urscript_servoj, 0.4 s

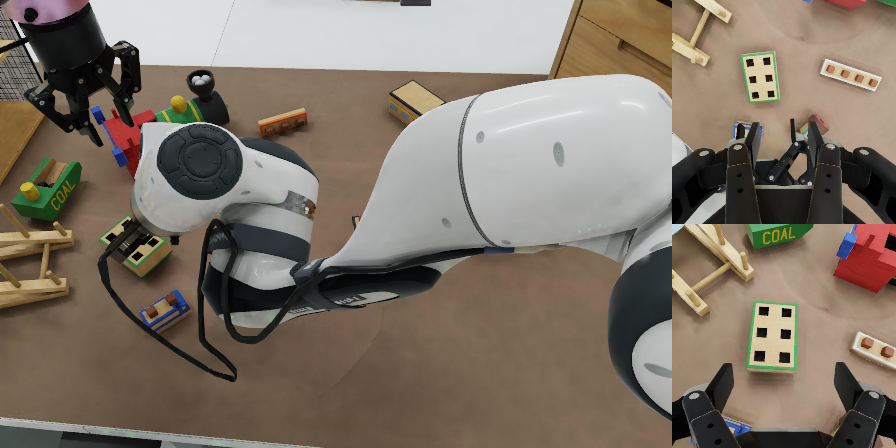R joints 35 37 25 -91 -47 159 30, 426 332 118, 35 52 -78, 87 -48 7, 85. L joints 2 -13 -8 -121 -2 107 -56, 480 355 251, 0 0 -100, 80 -60 -1, 45. Camera -7 -2 703, 61 9 -79, 9 -100 -4
servoj([0.6086, 0.6509, 0.4387, -1.5912, -0.8185, 2.7835, 0.5321]) # right
rq_move(8) # right
servoj([0.0351, -0.2342, -0.1405, -2.1051, -0.0416, 1.8612, -0.9716]) # left
rq_move(123) # left

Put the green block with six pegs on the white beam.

servoj([0.7223, 0.7307, 0.2765, -1.5537, -0.9406, 2.9790, 0.7783]) # right
rq_move(7) # right
